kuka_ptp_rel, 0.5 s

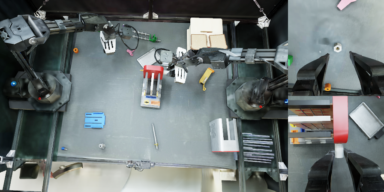R joints -18 -4 37 16 27 -25, 89 -88 104, 3 50 -87, 100 -6 0, 17. L joints 39 12 24 1 54 23, 225 200 45, -1 1 -100, -97 -24 1, 41. Camera -277 1 1035, 26 2 -97, 4 -100 -1

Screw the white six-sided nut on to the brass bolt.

R: PTP_REL {A1 0.00, A2 0.00, A3 0.01, A4 0.00, A5 0.00, A6 -0.07}
R: GRIP(0.0)
L: PTP_REL {A1 0.11, A2 0.96, A3 0.49, A4 0.08, A5 -1.45, A6 0.52}
L: GRIP(42.1)
